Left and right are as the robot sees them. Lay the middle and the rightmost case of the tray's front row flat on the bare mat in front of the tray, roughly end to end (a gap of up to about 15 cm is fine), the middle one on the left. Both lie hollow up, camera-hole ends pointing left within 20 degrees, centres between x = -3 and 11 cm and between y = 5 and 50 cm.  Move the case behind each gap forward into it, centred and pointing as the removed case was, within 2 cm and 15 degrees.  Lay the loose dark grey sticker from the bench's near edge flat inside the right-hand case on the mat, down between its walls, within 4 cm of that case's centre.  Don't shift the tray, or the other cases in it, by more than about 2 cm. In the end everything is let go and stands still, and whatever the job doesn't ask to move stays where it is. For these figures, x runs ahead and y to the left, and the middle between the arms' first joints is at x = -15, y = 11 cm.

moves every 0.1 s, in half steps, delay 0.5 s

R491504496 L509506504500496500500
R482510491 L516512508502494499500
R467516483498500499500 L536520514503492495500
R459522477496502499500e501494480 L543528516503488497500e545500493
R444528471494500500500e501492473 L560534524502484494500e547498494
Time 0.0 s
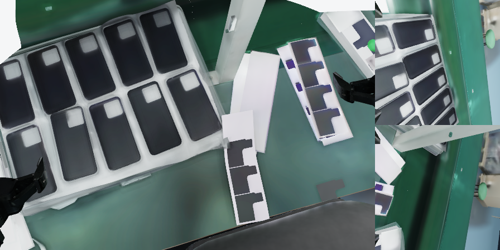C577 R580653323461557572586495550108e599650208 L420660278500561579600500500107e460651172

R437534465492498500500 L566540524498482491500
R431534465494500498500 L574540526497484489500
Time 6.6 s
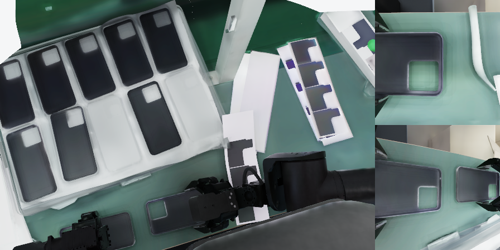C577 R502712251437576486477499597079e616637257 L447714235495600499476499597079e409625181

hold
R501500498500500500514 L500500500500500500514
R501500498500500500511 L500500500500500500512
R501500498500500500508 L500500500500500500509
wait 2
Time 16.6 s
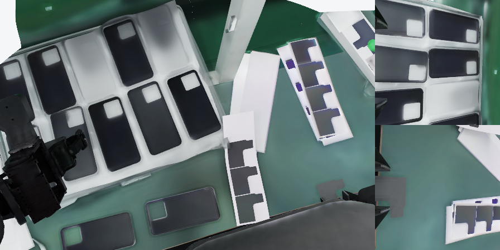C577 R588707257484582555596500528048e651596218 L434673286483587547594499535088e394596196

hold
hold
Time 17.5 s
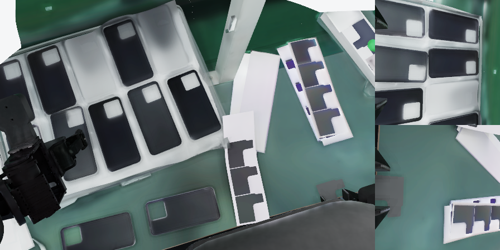C577 R588708258484581556596499528048e650597217 L434673286483587547594499535088e394596196

R501510498
R499508498
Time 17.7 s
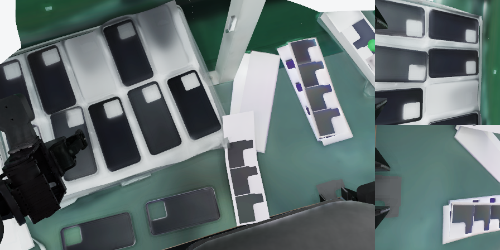C577 R587708259484581556596499528048e650598217 L434673286483587547594499535088e394596196

R499506498
R498504499
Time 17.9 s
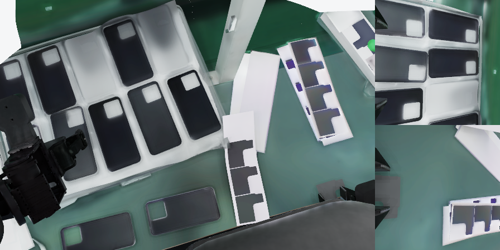C577 R587709259484581556596499528048e650599216 L434673286483587547594499535088e394596196

R500506500
R501506498
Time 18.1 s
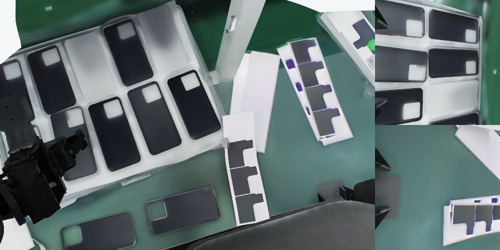C577 R587710259485582556596499527048e650599216 L434673286483587547594499535088e394596196

R499504498
R499506498
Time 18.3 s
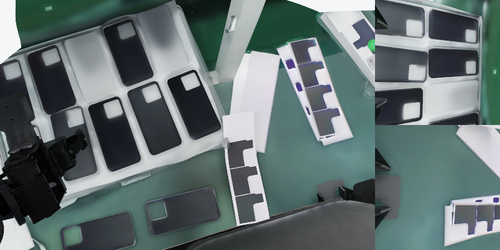C577 R587710259485582555596499527048e649600215 L434673286483587547594499535088e394596196

R501506496
R500500500
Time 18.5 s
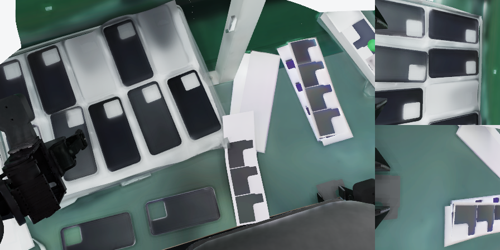C577 R587711259485582555596499527048e649600215 L434673286483587547594499535088e394596196

R500500500500500500500
hold
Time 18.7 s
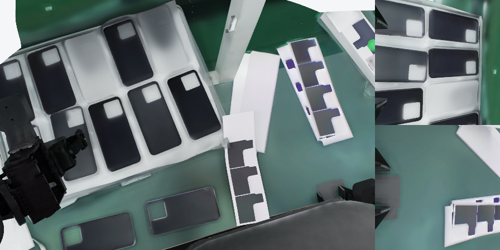C577 R587711259485582556596499527048e649600215 L434673286483587547594499535088e394596196

hold
R501502498500500500477
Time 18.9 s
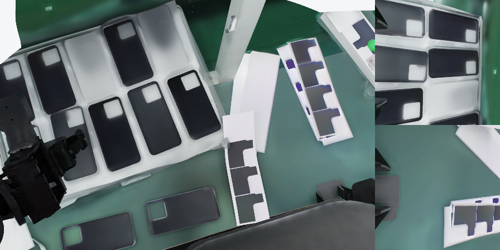C577 R587711260485581556596499527048e649600215 L434673286483587547594499535088e394596196

R501502498500500500477
R501504496498500499485
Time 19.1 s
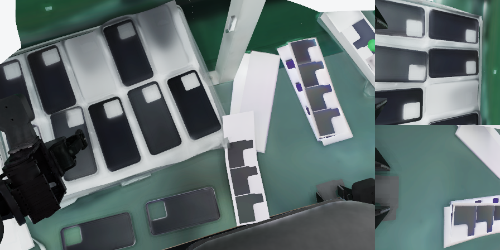C577 R587711260485582556596499527048e649600215 L434673286483587547594499535088e394596196

R501504496498500499489
R501504496498500499489
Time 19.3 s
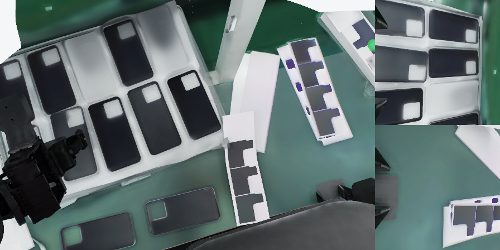C577 R587711260485581556596499527048e649600215 L434673286483587547594499535088e394596196

R501504496498500499489
R501504496
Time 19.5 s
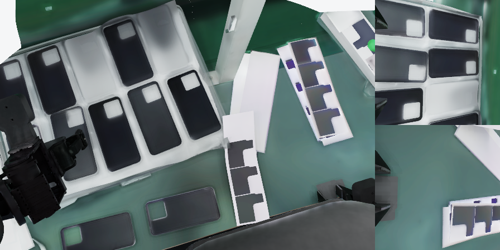C577 R587711260485581557596499527038e649601215 L434673286483587547594499535088e394596196

R501504496
R501504496
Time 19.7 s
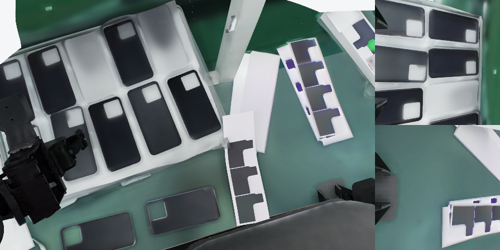C577 R587711260485581557596499527038e649600215 L434673286483587547594499535088e394596196

R501504496
R501492496
R501480496498498499490
R480458497500486500505
R458444495500476500500
R430460490498466499506
R412480487496458499500
R403488493498458499500
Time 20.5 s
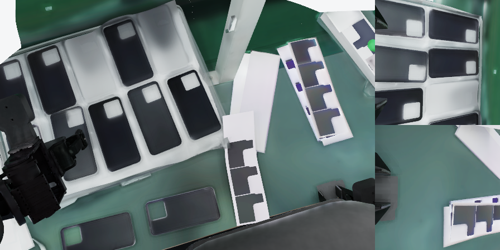C577 R587709259485582555596500527038e650598217 L434673286483587547594499535088e394596196

R402490497500460500500e487550478
R401492499499462502500
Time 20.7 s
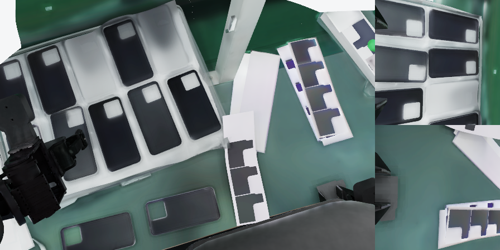C577 R583704259481582554594499535038e651596222 L434673286483587547594499535088e394596196

R401492501499462502500
R401490501502462501500
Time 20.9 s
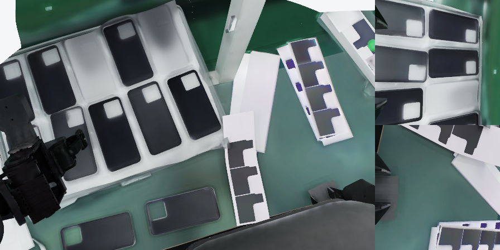C577 R577702257476583550589499545038e651595225 L434673286483587547594499535088e394596196

R399490500502462501500
R397490500500460500500
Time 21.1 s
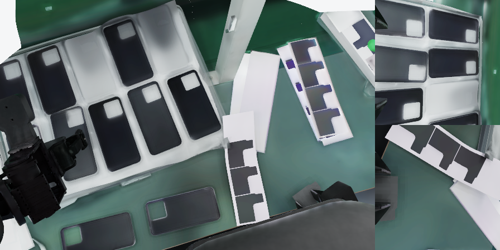C577 R565702255468585542578499562038e650601224 L434673286483587547594499535088e394596196

R396490502502460501500
R396488502503462503500
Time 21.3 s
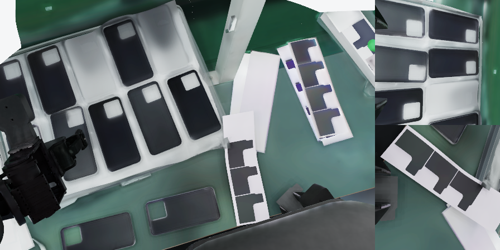C577 R558702253464585537571500570038e648606222 L434673286483587547594499535088e394596196

R400490496502460501500
R402492497502460499500
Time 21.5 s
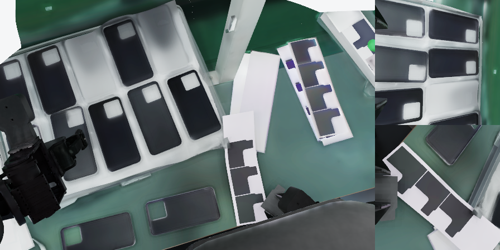C577 R546702252459586529557500582038e643616222 L434673286483587547594499535088e394596196

R399492498502460499500
R400494496502458499500
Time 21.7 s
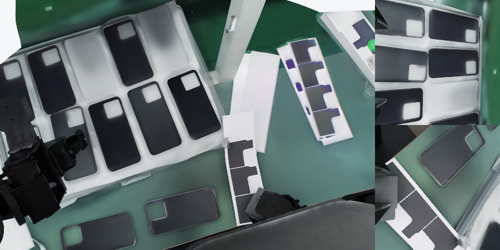C577 R539703251457587523547500588038e639624224 L434673286483587547594499535088e394596196

R401494499502458499500
R413504500504458499500
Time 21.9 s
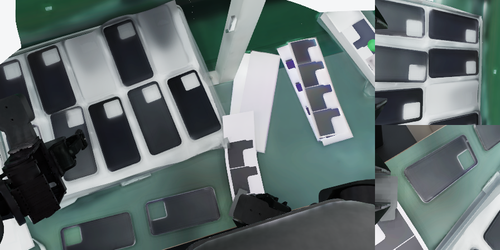C577 R529702249454587516534500594038e631632228 L434673286483587547594499535088e394596196

R421514500504458499500
R456522503504470499500
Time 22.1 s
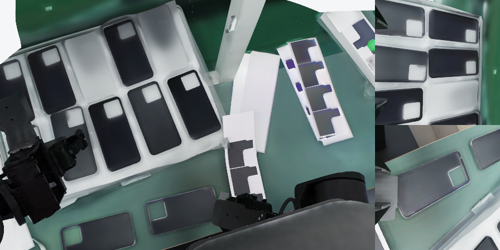C577 R517702247453588507516501599038e619641238 L434673286483587547594499535088e394596196

R481522509504482501500
R499514504502492499500
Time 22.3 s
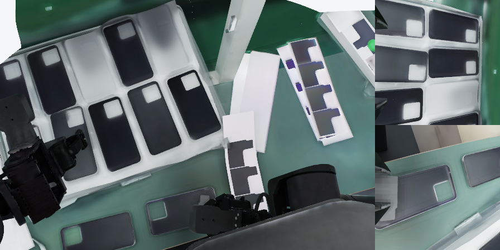C577 R510702246453588501505501600038e612644244 L434673286483587547594499535088e394596196

R502504507
R499498504
